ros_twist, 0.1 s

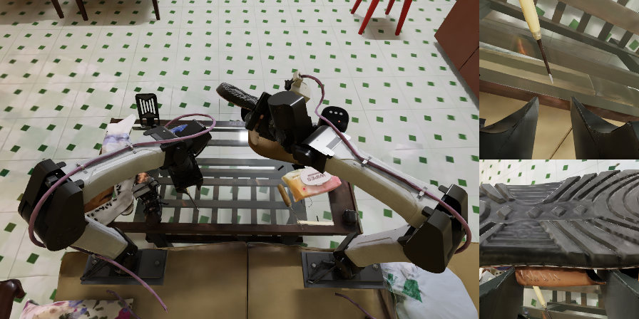R 325 -57 365, 87 26 -42, 1 -86 -51, 68. L 203 136 195, 23 0 -97, 37 -92 9, 31. Camera -177 0 948, 54 -1 -84, 1 -100 2

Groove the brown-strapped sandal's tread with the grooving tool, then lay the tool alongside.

right_twist: {linear: {x: -0.002, y: -0.008, z: -0.029}, angular: {x: -0.02, y: 0.00, z: -0.04}}
right_gripper: {position: 0.027}
left_twist: {linear: {x: 0.033, y: 0.023, z: -0.076}, angular: {x: -0.27, y: 0.19, z: 0.44}}
left_gripper: {position: 0.030}
